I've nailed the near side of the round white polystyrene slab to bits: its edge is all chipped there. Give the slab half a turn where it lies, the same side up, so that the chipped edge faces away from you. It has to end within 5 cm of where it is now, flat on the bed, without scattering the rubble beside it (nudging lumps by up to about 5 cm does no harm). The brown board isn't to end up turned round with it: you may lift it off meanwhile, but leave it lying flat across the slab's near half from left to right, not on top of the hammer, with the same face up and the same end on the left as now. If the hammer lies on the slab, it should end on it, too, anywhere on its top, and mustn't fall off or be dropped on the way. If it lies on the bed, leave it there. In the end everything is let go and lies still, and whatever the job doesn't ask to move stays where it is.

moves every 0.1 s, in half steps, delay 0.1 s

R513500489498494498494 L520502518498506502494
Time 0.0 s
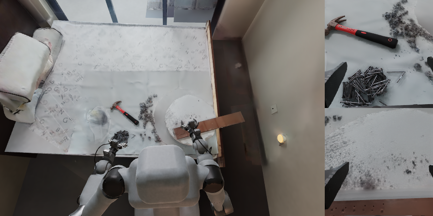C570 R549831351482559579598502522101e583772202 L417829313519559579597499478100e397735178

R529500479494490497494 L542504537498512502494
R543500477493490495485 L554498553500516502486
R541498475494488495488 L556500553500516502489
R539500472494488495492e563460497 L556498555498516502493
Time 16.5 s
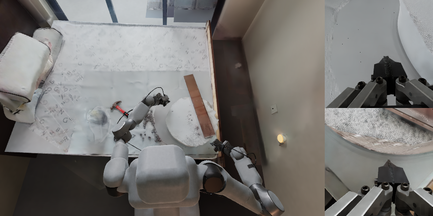C570 R597856305464586536572501569000e627732207 L513856399556577530546501411000e436760302

R496500496
hold
hold
hold
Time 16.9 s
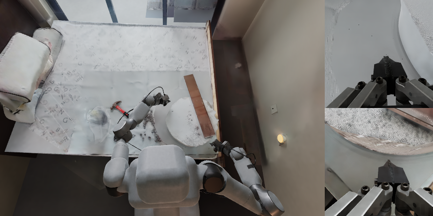C570 R597856304464586536572501569000e627732207 L514856400556577530546501411000e437759302

R500500504 L514500487
R497500510 L529500477
R494500515 L538502464
R494500513500502500500 L534500464
R495500511 L526500469
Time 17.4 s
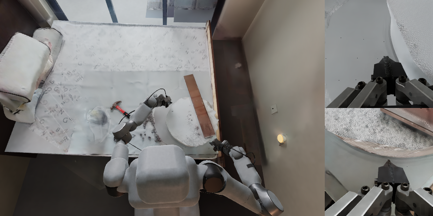C570 R596856306465586536573501569000e627733207 L519856395556577530546501411000e436761300

R488500515 L523498474
R484500516 L518498480
R484498516 L514500483
R486500513 L510500487
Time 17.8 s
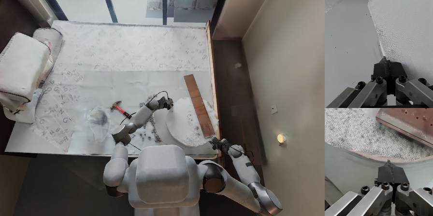C570 R595856309465587536573501568000e626735209 L523856391556577530546501411000e434764297

R488500513 L510500487
R488500513 L511500489e490496501
R486498515 L514502485e492494503
R486496515 L516502484
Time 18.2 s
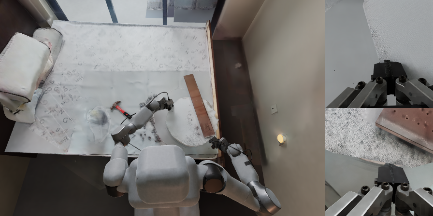C570 R593856310465587535573502568000e626736210 L523856390556577531548500412000e433764297

R486494515 L516500484
R488492513 L516500484
R488492513 L516502484
R488492513 L518502484
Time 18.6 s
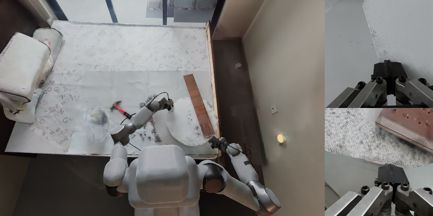C570 R593857311466587535573502568000e626737210 L523855390555577532548502412000e432763297

R488492513 L518502484
R489490511 L518502484
R489490511 L518502484
R488490513 L518502484
R488490513 L518502484
R489490511 L518502484
R489490511 L518502484
R488490513 L518502484
R488490513 L518502484
R504490521 L510502469
R516490532504496502500 L501502454
R537492549504496502500 L492504431498506498500
R548492556504496502500 L489504418498508498500
R533490546 L502504434496508498500
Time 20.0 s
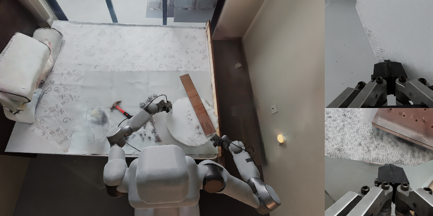C570 R599857315465587534572502569000e628738215 L519855383555577532547503412000e425765293

R529492548504496502500 L508502432496508496500
R534492556504494502500 L505500420498508496500
R536490558 L507500422498508496500
R529492562504496502500 L513498419496508498500e465500472
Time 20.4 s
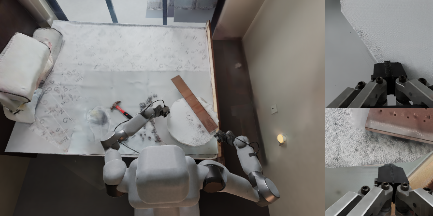C570 R607857323464587533570502571000e629740223 L514856373556577531545503411000e416766286

R528492570 L516496413496508498500e463500470
R527492565504496500500 L519496420496508496500
R520492567 L528496417497508494500
R518492573502496502500 L531494409499510494500
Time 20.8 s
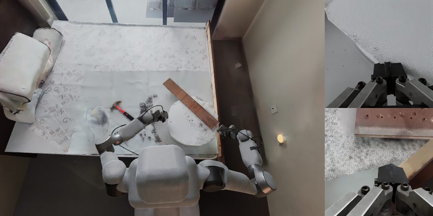C570 R613857334463587532568502573000e629744232 L511857362556578529543503410000e409766280

R512490568 L534494415498510496500
R508490571504496502500 L542492414496510496500
R502496573502494502500 L547490407497510494500
R501496564 L548490415497510492500
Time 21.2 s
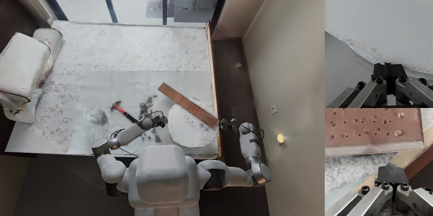C570 R617856345462587532567502575000e628748242 L510857352555578528541503409000e404766275

R496494566504496502500 L558488412497510492500
R494498570 L567486407497510492500
R495498562500498502500 L571484408495512489500e501506490
R491496563500496502500 L584482401495514489500e507508493
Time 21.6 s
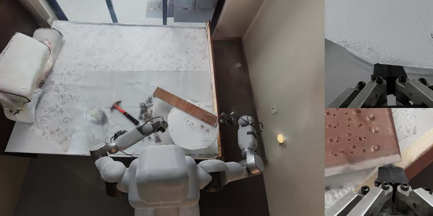C570 R617856358461587531564501577000e624753254 L511858342554579529541505409000e401767270

R486498569 L597478394495514487500
R485496563502496500500 L602474399494514485500
R479496558 L620472401494514483500
R488498535 L618468421496512483500
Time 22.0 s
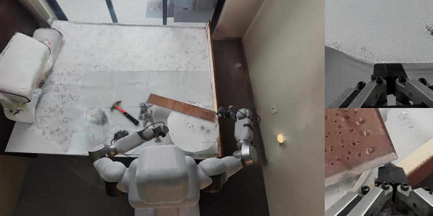C570 R614856372460587530562501578000e618755269 L511860330552581526538505408000e399766267

R479498542500496502500 L634468421496512483500
R487502525 L632466439498512482500e546524519
R484496530 L638464439498512482500e552526524
R494500513 L637462449498512482500
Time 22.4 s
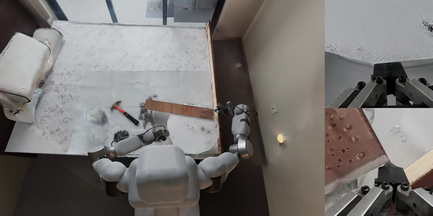C570 R611856378459586530561501580000e614756277 L512861324552582525537505407000e398766265

R495500507 L636462459498510482500
L635460465498508482500
L635460467498508482500
L633460467498508480500e553524532
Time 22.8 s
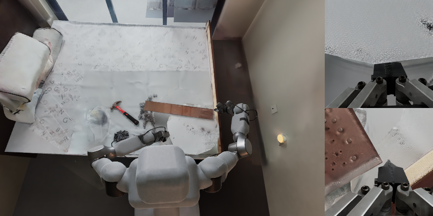C570 R611856380459586530561501579000e613755279 L512861322552582524536505407000e398766266

L633458467498510480500e550522534
L633458467498510480500
L632458469498508480500
L632456469498510480500
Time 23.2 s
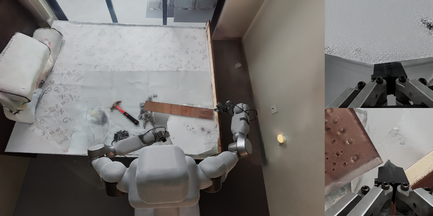C570 R611856380459586529561502580000e613755279 L512862321552582524536505407000e397764268

L632456469498510480500e553524530
L634456469498508480500e552522534
L634458471500508480500
L634458471500510482500
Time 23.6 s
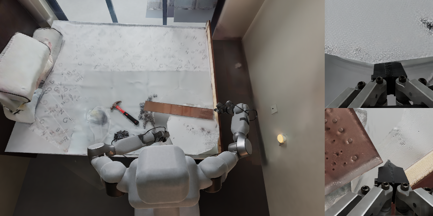C570 R611856380459586529561502580000e613755279 L513862321552582524536504407000e397763270

L500500500500500500500
hold
L504494504
L504494504
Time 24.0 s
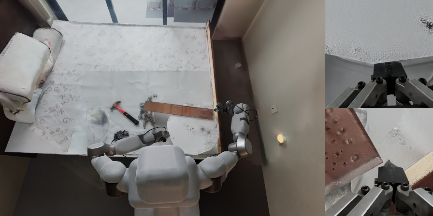C570 R611856380459586529561502580000e613755279 L512862321552582524536504407000e397763270

L504496502
L504496500
L506496501
R516498498 L494494499
R535494496 L484494498
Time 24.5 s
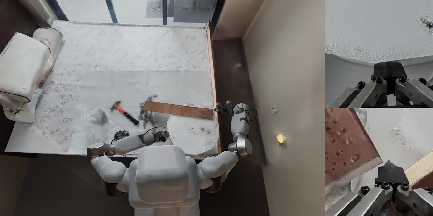C570 R611856380459586529560502580000e614755278 L512861321553582524536504407000e396762270

R546492471500504500500 L474494499
R546490449498508498500 L471492503
R539494438498506498500 L471492505
R525492438500504498500 L476488517500504498500e482474514
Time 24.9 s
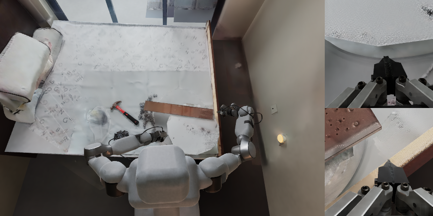C570 R619854373460587530563502578000e618754273 L507860321553581523536504407000e393760269

R524492434500506498500 L476484529498506496500e485472522
R522494428498506498500 L473484541498504498500
R513496453 L476494529
R509498453500504498500 L486494531500502498500
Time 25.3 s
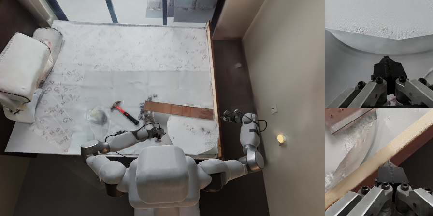C570 R624853360462587531566502576000e625751258 L503857326556580521533502405000e390755272

R511496443500506500500 L488492533498506498500
R515502421496506498500 L483492546500504498500
R510500451 L490494535
R502502450500504500500 L495498530500504500500
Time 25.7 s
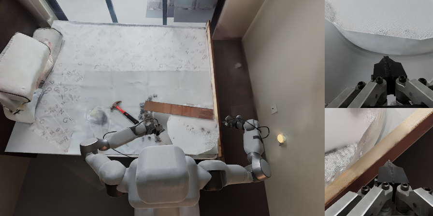C570 R626853349464588532568502573000e629746246 L501855332558579519530501404000e390753275

R499500441502506500500 L501498530500506500500
R501506422498506498500 L499498544502506500500
R498502447 L497500528
R492504449498504500500 L499502530500502500500
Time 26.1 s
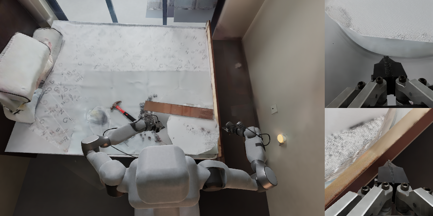C570 R626854337465588533571502570000e631741236 L501855338559579516526500403000e392752279

R486504444500506500500 L505504531500506498500
R482510427498506500500 L506502539502506498500
R488506450 L499504528
R476502467 L509504513
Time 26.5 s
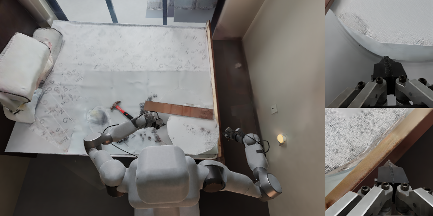C570 R624855325467588534574502568000e632737227 L503855344561578514522500403000e395753283

R466500480502504500500 L520502502
R460502479 L524500501
R474500485 L514502502
R482496500 L514502500
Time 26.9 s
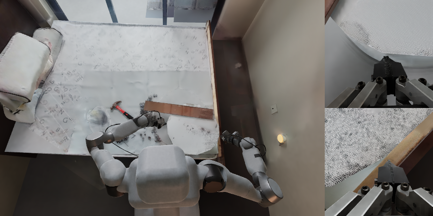C570 R618856321467588535575502566000e631736221 L506855345561578514522500402000e397753284

R483498506 L514504498
R481498506 L519502494
R483500506 L515502494
R483500504 L515502494
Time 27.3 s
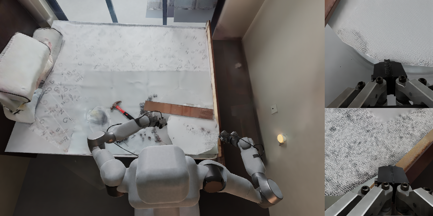C570 R615856321467588535575502566000e631736220 L509855345561578515522501403000e399754285

R481498506 L515502494
R477498505 L519500492
R473496505 L523500491
R473496503 L521498488
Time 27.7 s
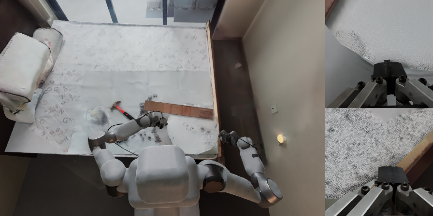C570 R615856321469589535576501565000e630737221 L510855345559579515523501403000e400755286

R475496503 L521496488
R476496501 L522496486
R476496501 L522496486
R476496501 L522496486
R476496501 L522496486
R476496501 L522496486
R476496501 L522496486
R476496501 L522494486
R476496501 L522494486
R476496501 L522496486
R476496501 L522496486
R476496501 L522494486
R478496514502496504500 L522494482
R481496524502492504500 L521496478
R485494541502488504500 L522494470498502496500
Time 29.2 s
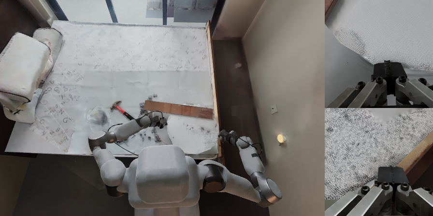C570 R615857323469589534575500566000e630737222 L509856346559579516524502403000e400755285

R488492555502486504500 L522494462496500496500
R490492567502486504500 L525494457496498496500
R490492571502484504500 L527494457
R487492575504484504500 L529492455496500496500
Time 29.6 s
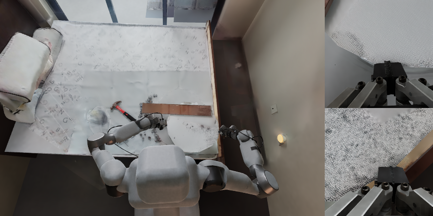C570 R616857333467589531569501573000e631741232 L509856343558579518527502404000e398756283

R485492575503484506500 L531492457496498496500
R482494572501484506500 L535492458499498494500
R482494572502484504500 L537490458499500494500
R479492576504486504500 L539490456497500494500
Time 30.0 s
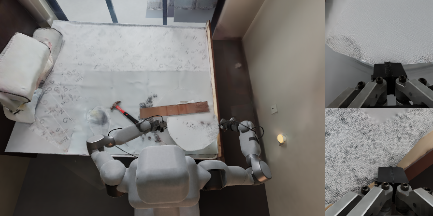C570 R617857344464589527561501579000e629747244 L509856340557580520530503405000e397757280

R477494576502486504500 L543488459497500494500
R475494574502484504500 L545488459497500494500
R472496571501484506500 L547486463499498494500
R470498567499484506500 L548486467499498494500
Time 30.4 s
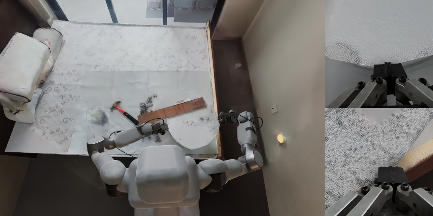C570 R616856360461589524551500586000e623752263 L512857334556580521533502406000e397759278

R468498567499484506500 L548486467499498494500e511506505
R469498557502488504500 L547484473499500494500e513502512
R473498541500492504500 L547484475499504494500
R486502520498494504500 L532482484501502494500
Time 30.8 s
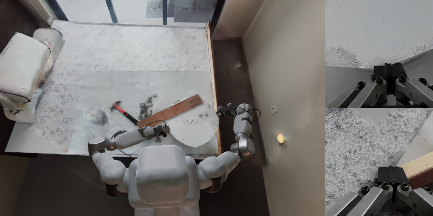C570 R614856371458589521544500590000e616753278 L515858330555580523536501407000e398760278

R496500514 L520480484501502492500
R513502510 L502482480501502492500
R528500515 L484486482
R525454507500504500514 L472468479e463470492
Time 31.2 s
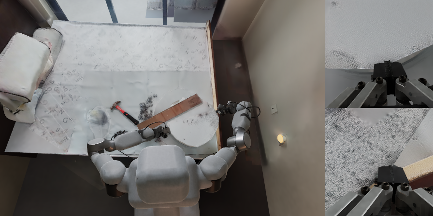C570 R614856375456588518540501592000e612751287 L516855327558578522536500407000e396758276

R515408496500506500510 L464448478e455458493
R487398490502494496511 L464432482
R454404497504488496500 L462430482
R432442496505482493514e539474458 L464444482
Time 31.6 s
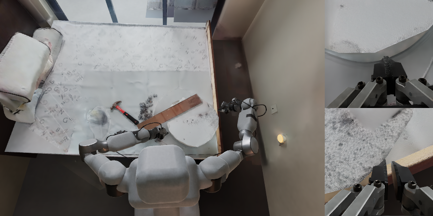C570 R617842374457589518543502590011e618748280 L509847323558578522535500406000e388752274

R428476496505478489512e525478475 L465456486
R421498491503476488508 L466466484
R424498493503480490513 L459472485
R428496496505480491511 L458478483
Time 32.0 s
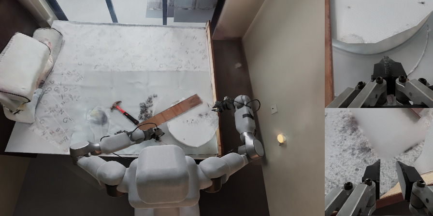C570 R601835374461591515528496596026e623745274 L500837320558578522535500406000e380744269

R424496495505480491507 L455482485e470458480
R452498496503488494500 L473488491e483470494
R450500498503488494511 L471492489
R442500499503486490511e501492512 L462492483
